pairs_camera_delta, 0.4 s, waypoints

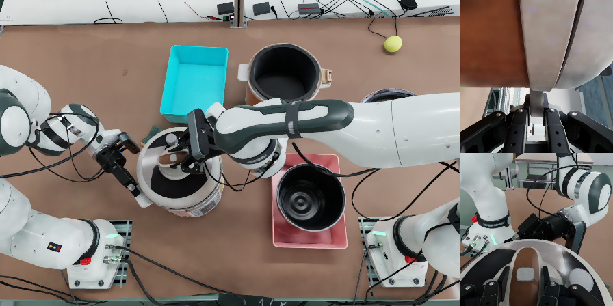R -160 16 791, -83 31 47, -16 -93 33, 44. L -292 125 862, 65 71 -25, -1 -32 -95, 17. Camera 1047, -2 -33 -94

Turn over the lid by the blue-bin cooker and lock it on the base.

R: position x=-2 y=+0 z=+4 rotation rx=-0.1 ry=-3.4 rz=-10.3 grip=-40 | L: position x=+0 y=+0 z=+0 grip=-17
